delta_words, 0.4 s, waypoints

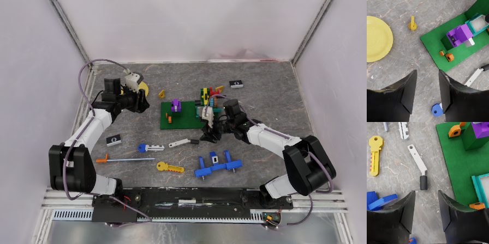R 55 867 417, -84 52 17, 20 1 98, 42. L -199 804 539, 50 59 64, 84 -16 -51, 38. Camera 962, -3 88 48, 100 3 0

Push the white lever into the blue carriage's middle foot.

R left 8 down 29 near 6 ccw 1 tipright 2 L left 22 up 21 near 17 tipaway 13 cw 13 tipright 4 open 1
